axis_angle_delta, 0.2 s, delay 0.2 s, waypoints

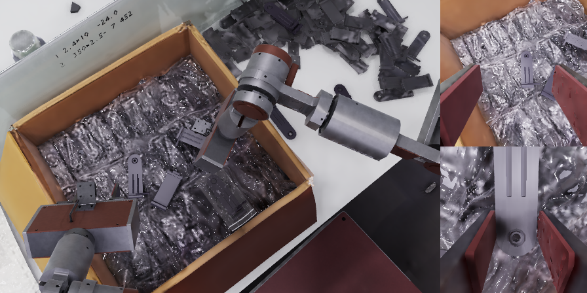R 596 -2 134, 23 12 -97, 42 -91 -1, 30. L 610 232 299, 50 -37 -78, -59 -80 0, 51. Base. Camera 344 187 1102, 23 -20 -95, -65 -76 0

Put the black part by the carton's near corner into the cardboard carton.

right position: 0.0 0.4 -1.2; rotation: -0.65 0.18 0.74 0.5; gripper: 0.0
left position: -0.1 0.1 0.0; rotation: 0.72 0.66 -0.20 0.4; gripper: 5.1
base: 0.0 0.0 0.0
